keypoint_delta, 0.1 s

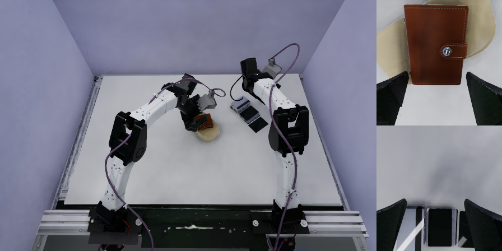R 324 782 669, 61 62 49, 63 0 -78, 86. L 5 820 541, 49 86 10, 22 -1 -98, 85. Camera 885, -2 84 53, 100 2 0

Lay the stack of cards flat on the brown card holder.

R485500500496500503502500496 L483460483505497498505495507
